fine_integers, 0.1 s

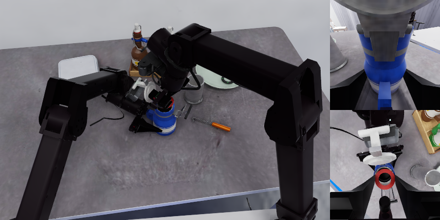R 354 -32 143, 16 20 -97, 78 -62 0, 49. L 356 -24 33, -45 -84 -30, -88 47 0, 74. Camera -117 14 717, 60 -6 -80, -10 -100 0
35409,-3158,14312,-27093,-13040,-3600,4892,35574,-2448,3349,9994,-16648,7348,7398

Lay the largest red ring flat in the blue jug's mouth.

35306,-3093,13856,-27044,-13019,-3620,4242,35591,-2424,3365,10008,-16639,7355,3241
